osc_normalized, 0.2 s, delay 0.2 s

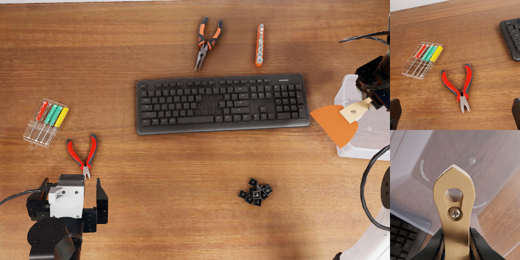R 371 -356 147, -1 -8 -100, -89 -46 5, 21. L 214 263 135, 90 9 -43, 1 -98 -18, 94. Camera 27 35 897, 36 -2 -93, -3 -100 1

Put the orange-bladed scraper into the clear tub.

[-0.022, -0.140, 0.005, 0.003, 0.001, -0.134, 0.80, 0.000, 0.000, 0.000, 0.000, 0.000, 0.000, -1.00]
